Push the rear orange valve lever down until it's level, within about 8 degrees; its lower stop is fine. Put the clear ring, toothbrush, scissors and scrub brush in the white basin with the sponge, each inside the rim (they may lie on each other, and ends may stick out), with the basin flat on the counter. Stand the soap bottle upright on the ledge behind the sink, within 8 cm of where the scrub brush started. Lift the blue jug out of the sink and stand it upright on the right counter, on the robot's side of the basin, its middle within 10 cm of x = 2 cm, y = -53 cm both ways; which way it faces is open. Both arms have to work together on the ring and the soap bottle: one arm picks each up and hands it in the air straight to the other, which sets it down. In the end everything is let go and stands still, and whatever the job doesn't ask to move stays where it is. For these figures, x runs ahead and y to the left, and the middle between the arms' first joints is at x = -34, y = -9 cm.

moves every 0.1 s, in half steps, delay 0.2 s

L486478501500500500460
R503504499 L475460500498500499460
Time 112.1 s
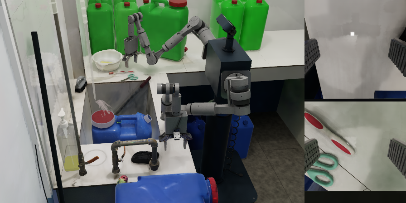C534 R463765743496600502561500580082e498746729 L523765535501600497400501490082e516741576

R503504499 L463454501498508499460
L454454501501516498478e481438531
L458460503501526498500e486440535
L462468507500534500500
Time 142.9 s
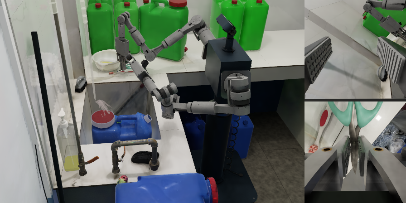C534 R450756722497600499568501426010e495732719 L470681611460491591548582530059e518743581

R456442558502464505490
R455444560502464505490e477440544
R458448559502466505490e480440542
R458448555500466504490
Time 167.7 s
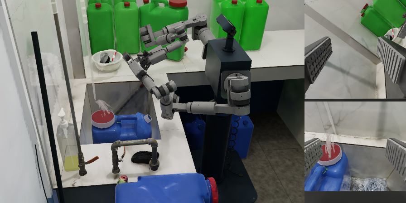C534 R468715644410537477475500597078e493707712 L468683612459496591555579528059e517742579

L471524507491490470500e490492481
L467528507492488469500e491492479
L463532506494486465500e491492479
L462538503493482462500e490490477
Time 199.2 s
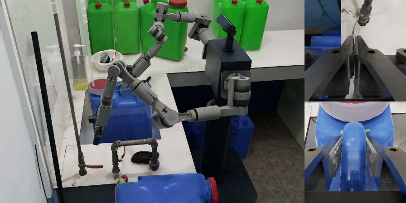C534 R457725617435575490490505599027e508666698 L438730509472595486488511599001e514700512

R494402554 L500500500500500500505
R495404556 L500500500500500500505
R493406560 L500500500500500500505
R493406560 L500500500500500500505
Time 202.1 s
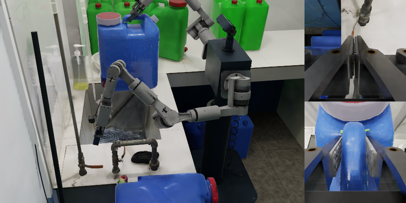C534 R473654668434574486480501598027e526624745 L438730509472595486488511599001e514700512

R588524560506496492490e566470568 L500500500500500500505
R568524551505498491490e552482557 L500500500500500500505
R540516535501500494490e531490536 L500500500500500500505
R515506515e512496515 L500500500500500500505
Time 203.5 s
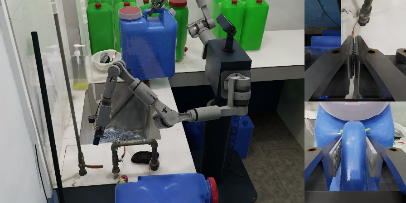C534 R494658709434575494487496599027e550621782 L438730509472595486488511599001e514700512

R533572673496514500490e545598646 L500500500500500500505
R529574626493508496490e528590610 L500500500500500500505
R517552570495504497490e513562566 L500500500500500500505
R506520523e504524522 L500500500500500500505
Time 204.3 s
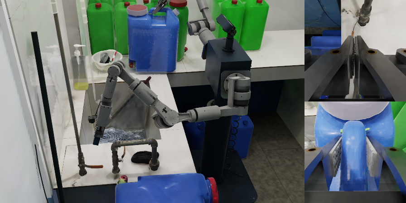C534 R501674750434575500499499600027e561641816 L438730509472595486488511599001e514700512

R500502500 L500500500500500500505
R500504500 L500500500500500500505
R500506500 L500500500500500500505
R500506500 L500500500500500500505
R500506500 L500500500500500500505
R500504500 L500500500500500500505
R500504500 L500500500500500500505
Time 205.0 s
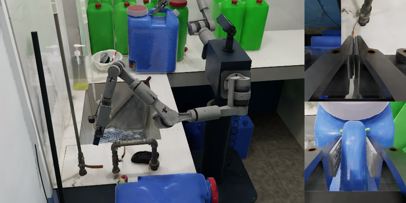C534 R501675750434575500499499600027e561641816 L438730509472595486488511599001e514700512

R500506500 L500500500500500500505
R500506500 L500500500500500500505
R500504500 L500500500500500500505
R500504500 L500500500500500500505
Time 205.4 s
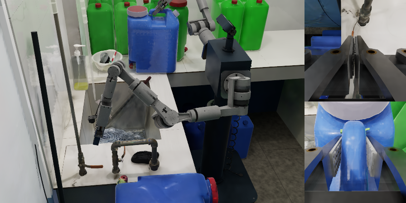C534 R501676750434575500499499600027e561641816 L438730509472595486488511599001e514700512

L500500500500500500505
R500504500 L500500500500500500505
R500504500 L500500500500500500505
R500506500 L500500500500500500505
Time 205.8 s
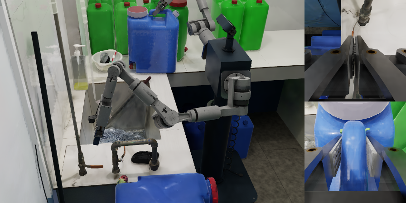C534 R501676750434575500499499600027e561641817 L438730509472595486488511599001e514700512

R500506500 L500500500500500500505
R500500500 L500500500500500500505
R500500500 L500500500500500500505
L500500500500500500505
L500500500500500500505
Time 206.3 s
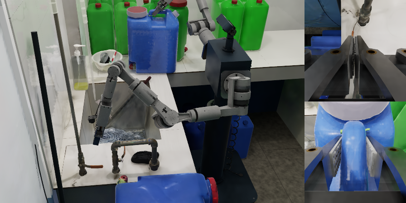C534 R501676750433574500499499600027e561642817 L438730509472595486488511599001e514700512

R500502500500500500540 L500500500500500500505
R500500500500500500540 L500500500500500500505
R500500500500500500540 L500500500500500500505
R500502500500498500532 L500500500500500500505
R500500500500498500517 L500500500500500500505
R500500500502500501510 L500500500500500500505
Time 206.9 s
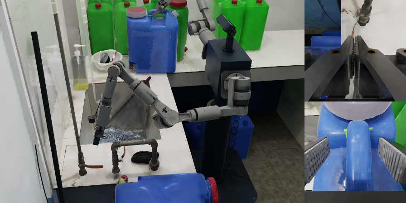C534 R501676750433574500499499600067e561642817 L438730509472595486488511599001e514700512

L500500500500500500505
L500500500500500500505
L500500500500500500505
L500500500500500500505
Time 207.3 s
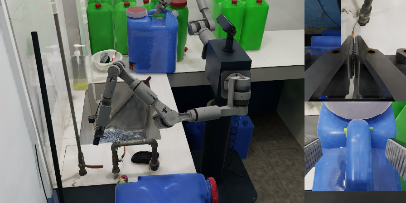C534 R501676750433574500499499600078e562641817 L438730509472595486488511599001e514700512

R518480500 L500500500500500500505
R538460502 L500500500500500500505
R550442499 L500500500500500500505
R556434498 L500500500500500500505
R533460497 L500500500500500500505
R508488497 L500500500500500500505
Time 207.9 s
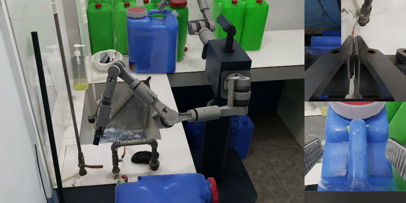C534 R510666750433574499499499600078e564639815 L438730509472595486488511599001e514700512

L500500500500500500505
L500500500500500500505
L500500500500500500505
L500500500500500500540
L500500500500500500540
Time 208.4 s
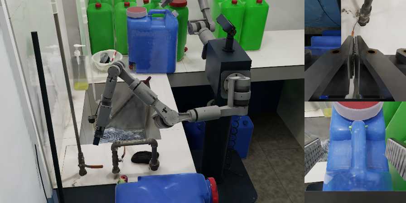C534 R512664749432573499498500600078e565637814 L438730509472595486488511599001e514700512

L500500500500500500540
L500500500500500500540
L500500500500500500538
L500500500500500500526
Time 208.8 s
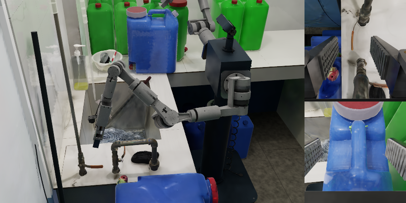C534 R512664749432573499498500600078e565637814 L438730509472595486488511599048e514700512

L500500500500500500511
hold
hold
hold
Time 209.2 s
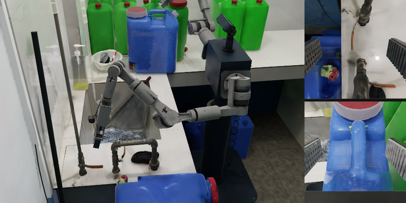C534 R512664749432573499498500600078e565637814 L438730509472595486488511599079e514700512

hold
hold
hold
hold
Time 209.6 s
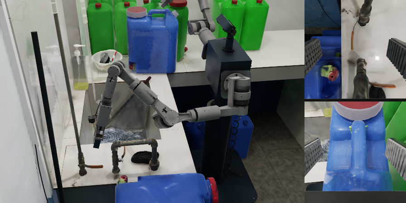C534 R512664749432573499498500600078e565637814 L438730509472595486488511599079e514700512

hold
hold
hold
hold
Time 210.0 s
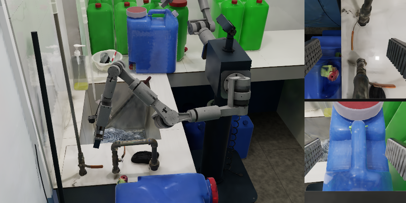C534 R512664749432573499498500600078e565637814 L438730509472595486488511599079e514700512

hold
hold
hold
hold
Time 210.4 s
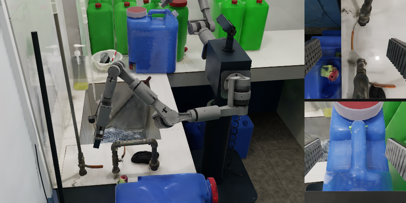C534 R512664749432573499498500600078e565637814 L438730509472595486488511599079e514700512

done
